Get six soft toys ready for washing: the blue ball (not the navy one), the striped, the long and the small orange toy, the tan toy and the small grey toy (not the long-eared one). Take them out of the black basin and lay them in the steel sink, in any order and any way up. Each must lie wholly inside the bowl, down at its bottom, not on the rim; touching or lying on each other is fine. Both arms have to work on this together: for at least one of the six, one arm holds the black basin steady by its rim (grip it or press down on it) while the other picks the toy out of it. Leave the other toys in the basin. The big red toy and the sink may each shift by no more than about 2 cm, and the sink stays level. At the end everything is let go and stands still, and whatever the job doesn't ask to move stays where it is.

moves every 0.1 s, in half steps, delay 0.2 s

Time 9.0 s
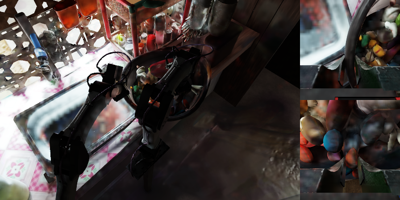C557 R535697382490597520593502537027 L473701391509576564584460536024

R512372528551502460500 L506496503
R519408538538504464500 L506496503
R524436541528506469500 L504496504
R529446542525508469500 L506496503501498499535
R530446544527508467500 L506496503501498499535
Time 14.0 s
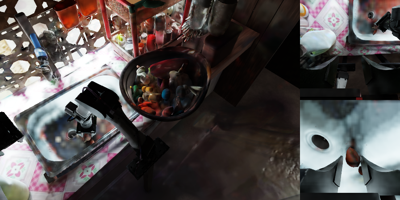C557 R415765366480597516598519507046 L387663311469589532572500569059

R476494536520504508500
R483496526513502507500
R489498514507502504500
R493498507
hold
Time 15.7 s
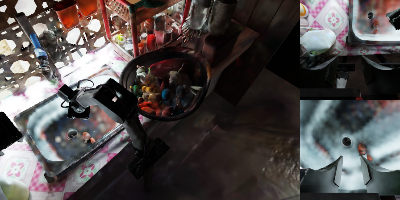C557 R416725375468588535595531508046 L387663311469589532572500570059

R622344505504496490500
R633348502504498490500
R650368496501498487506
R664382493500500483506
R680402489497500480505
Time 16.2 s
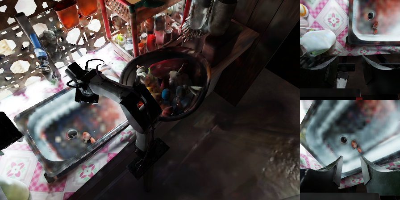C557 R433698382470586542595530506047 L387663312469589532572500570059

R687416487496500479500
R695438484494500477500
R695452481494500477500
R692472479494500477500
R687482479494498477500
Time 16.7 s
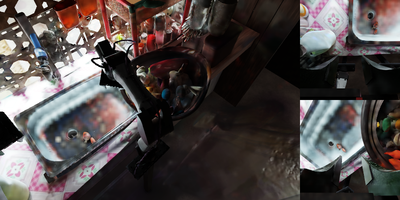C557 R469682389487588546598518493051 L387663312469589532572500570059

R679492480494496477500
R674496486497496477500
R661496490498494479500
R653500496500494480500
R610500502500488486500
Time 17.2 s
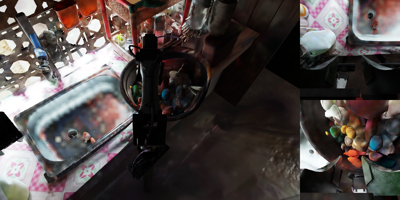C557 R510682389507590543597503478051 L387663312469589532572500570059

R576498508503486489500
R534490511506484494500
R509484511508484497500
R500484508508488500500
R497488506509490503500
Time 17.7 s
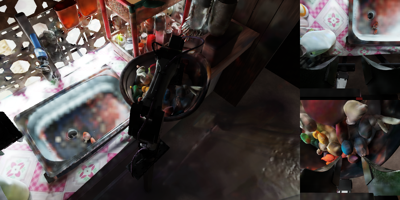C557 R526683390514591540597494478051 L387663312469589532572500570059

R497488503509492503500
R497488503509494503500
R496490501507496501500
R496490501506496500500
R497490500
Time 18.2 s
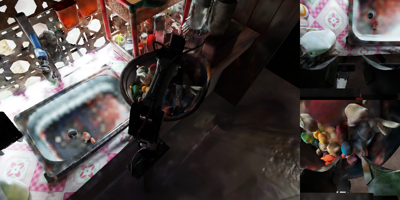C557 R526683390512590542598496481051 L387663312469589532572500570059

R497490497
R500492497
R500494497
hold
hold
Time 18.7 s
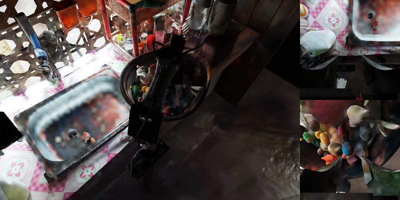C557 R525682390512589544598496482051 L387663312469589532572500570059

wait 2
R499514499496506504500
R494526497492512509500
R489558494479518516500
R483590492468522521500
R483608492461518523500
R484610490458512520500
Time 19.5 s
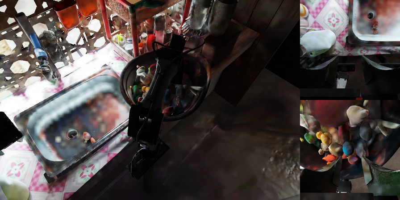C557 R525684390511590541598498478051 L387663312469589532572500570059

R489586492466508514500
R490568490472506512500
R489550489479506510500
R490540487482504507500
R489534486485504507494
